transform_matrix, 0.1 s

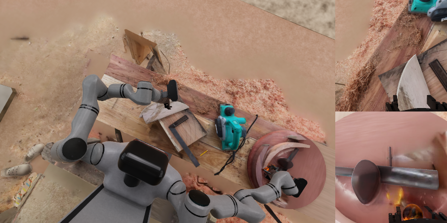R 212 -731 56, 6 -39 -92, -99 9 -10, 49. L 342 16 150, 16 -26 -95, -86 -52 0, 63. Camera 213 -33 1004, 8 4 -100, 42 -91 0
right matrix: -0.120 -0.991 0.060 0.212 -0.916 0.088 -0.391 -0.731 0.382 -0.102 -0.919 0.056; gripper: 0.049
left matrix: 0.489 -0.857 0.162 0.342 -0.815 -0.515 -0.264 0.016 0.310 -0.002 -0.951 0.150; gripper: 0.063

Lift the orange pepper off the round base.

right matrix: -0.121 -0.991 0.061 0.213 -0.919 0.089 -0.383 -0.729 0.374 -0.102 -0.922 0.055; gripper: 0.007
left matrix: 0.490 -0.857 0.161 0.342 -0.815 -0.516 -0.264 0.016 0.309 -0.002 -0.951 0.150; gripper: 0.064
